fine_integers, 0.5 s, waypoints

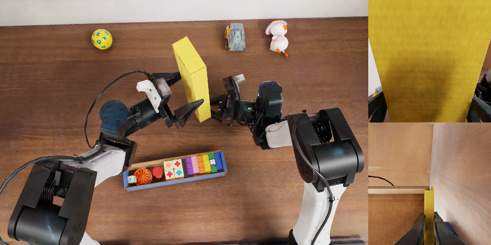R 391 -32 102, 21 97 -9, 7 -11 -99, 9. L 372 4 246, 44 -89 13, -90 -44 0, 79. Camera 33 30 896, 37 -1 -93, -3 -100 0
39133,-3200,10242,-16642,1059,-2328,858,37234,351,24599,14262,-8803,16145,7892

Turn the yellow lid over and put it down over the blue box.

39074,-3195,10235,-16641,1060,-2342,46,37170,245,24572,14253,-8828,16124,6802
